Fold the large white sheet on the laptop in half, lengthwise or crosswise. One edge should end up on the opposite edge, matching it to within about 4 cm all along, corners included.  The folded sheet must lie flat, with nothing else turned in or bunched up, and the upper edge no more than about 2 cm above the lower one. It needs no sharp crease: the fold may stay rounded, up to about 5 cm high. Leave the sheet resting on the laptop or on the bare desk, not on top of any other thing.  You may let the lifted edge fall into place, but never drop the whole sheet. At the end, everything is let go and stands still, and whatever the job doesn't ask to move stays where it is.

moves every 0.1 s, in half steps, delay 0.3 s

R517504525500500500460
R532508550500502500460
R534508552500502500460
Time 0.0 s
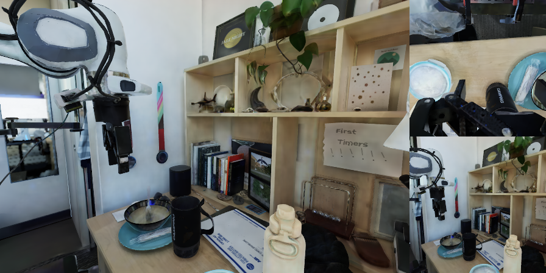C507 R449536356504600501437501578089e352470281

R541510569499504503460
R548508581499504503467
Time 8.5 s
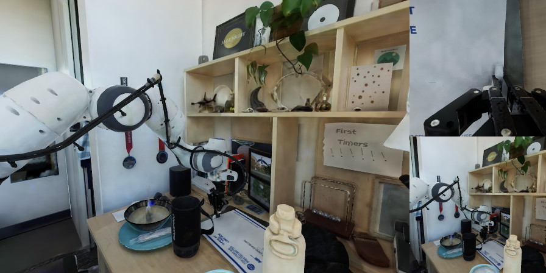C507 R513616446500600500446500584009e443497366

hold
hold
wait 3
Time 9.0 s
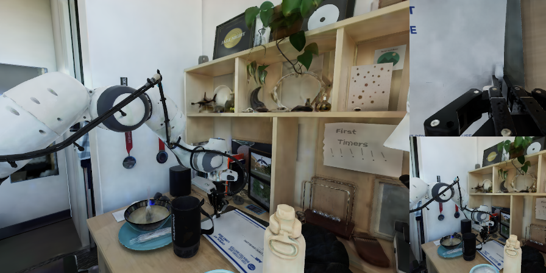C507 R514616446500600500445500584009e443497366

hold
hold
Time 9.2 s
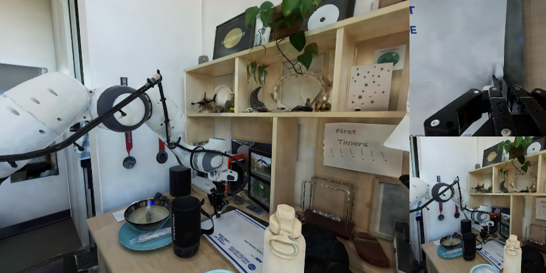C507 R514616446500600500445500584009e443497366

R494486510
R487470522
R479448536
R470428544
R467404546
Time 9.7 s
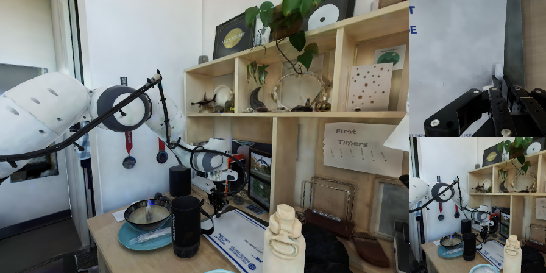C507 R514616446500600500445500583009e443497366

R466384544498504504491
R485374518498506504491
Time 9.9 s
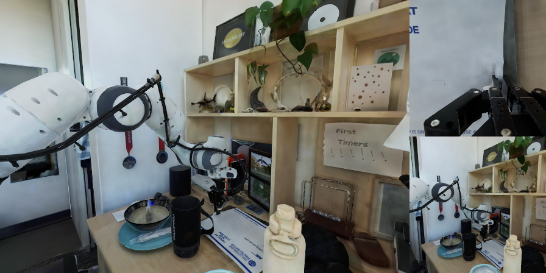C507 R514614449501600501444500583009e442497366

R502372492496506505491
R520396455496508505491
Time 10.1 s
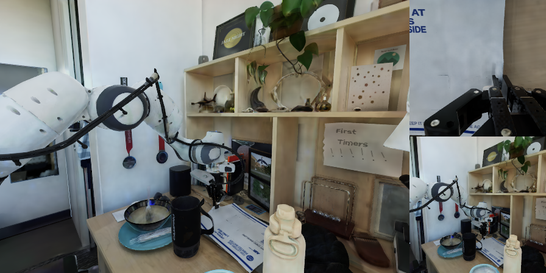C507 R512607454502600501443500582009e440496368

R532420432497506507491
R530446426497504507491
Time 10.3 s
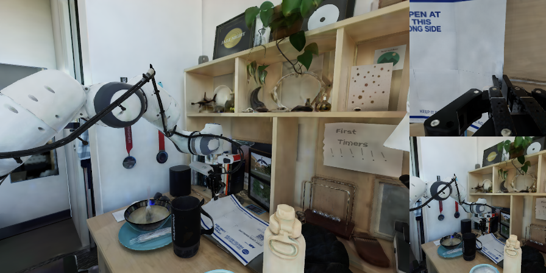C507 R512599457502600501443500582009e439494367

R531460416498502508491
R528464414498502508491
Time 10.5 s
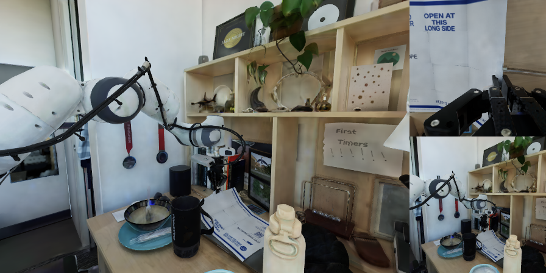C507 R515591455503600501444501583009e439492366

R519468419498502508491
R514468415500502507491
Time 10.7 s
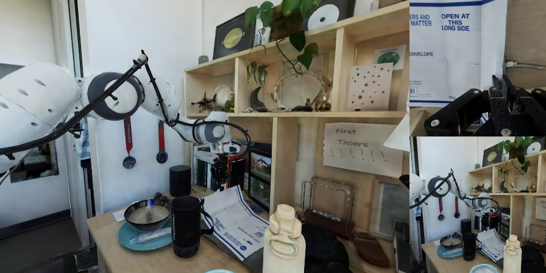C507 R518588452503600501444501583009e439490364

R511470417501500509491
R507474421501500509491
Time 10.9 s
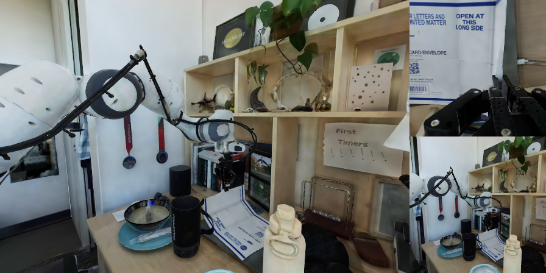C507 R524586446504600500445502583009e441489362

R497478437501500509491
R491484445501502509491
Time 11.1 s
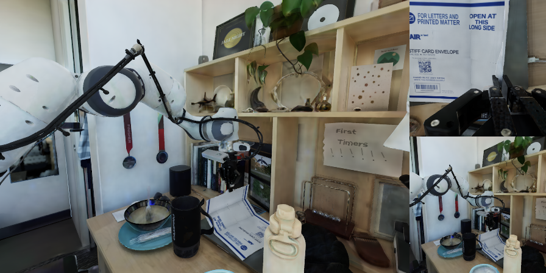C507 R528584440504600500445502583009e442488360

R487486454501502509491
R486488457501502509491
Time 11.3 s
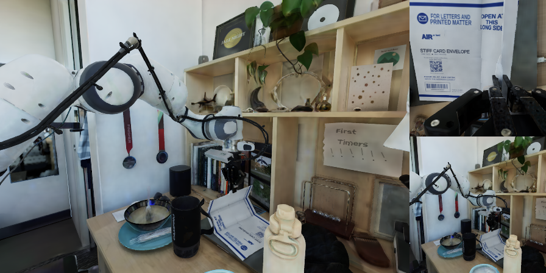C507 R531583436504600500445502583009e442487358

R485488460501500509491
R483488464501500509491
